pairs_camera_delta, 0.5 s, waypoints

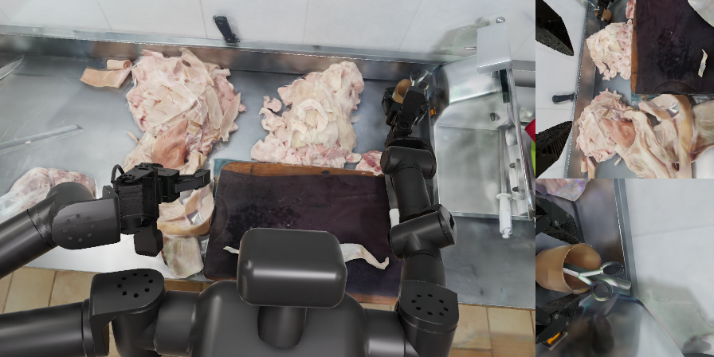R 436 -271 1381, 32 -65 68, 93 34 -12, 75. L -184 -29 997, 22 -29 93, -97 -11 20, 95. Camera 1250, 1 -36 -93

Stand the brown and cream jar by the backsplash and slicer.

R: position x=-1 y=-1 z=+0 rotation rx=-0.5 ry=-0.1 rz=-0.1 grip=+15 | L: rotation rx=+0.0 ry=+0.0 rz=-0.1 grip=-1
